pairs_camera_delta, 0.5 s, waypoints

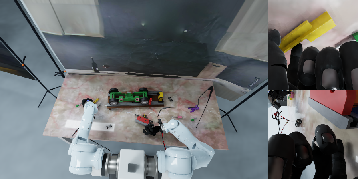R 107 333 1280, -42 -8 90, 88 -28 38, 46, tips -41 -114 201, -14 -169 194, -6 -127 125, 12 -123 117, 18 -112 91. L -414 151 1407, 18 36 92, -74 -57 37, 29, tips -10 128 210, 7 154 199, 4 121 123, 13 120 110, 29 119 94. Camera 1274, 0 -54 -84

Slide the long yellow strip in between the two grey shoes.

R: position x=+0 y=+0 z=+0 grip=+2 thumb thumb_x=+0 thumb_y=+0 thumb_z=+0 index index_x=+0 index_y=+0 index_z=+0 middle middle_x=+0 middle_y=+0 middle_z=+0 | L: rotation rx=+0.0 ry=+0.0 rz=+0.1 grip=-29 thumb thumb_x=+9 thumb_y=+6 thumb_z=-4 index index_x=+4 index_y=-10 index_z=-7 little little_x=+0 little_y=+0 little_z=+0
